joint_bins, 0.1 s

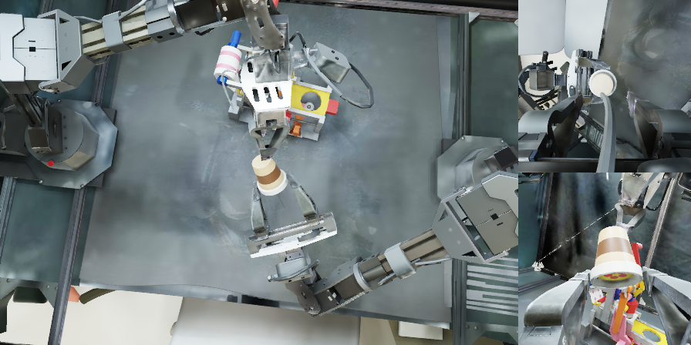R joints 35 35 -1 -102 108 106, -85 6 259, 84 43 33, 35 -90 26, 50. L joints 14 18 -34 -39 102 -11, -35 26 325, -60 -13 -79, 77 18 -61, 51. Camera -196 22 919, 19 1 -98, 9 -100 1

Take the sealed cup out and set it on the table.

128 128 128 128 128 128 40 128 128 129 128 127 128 222
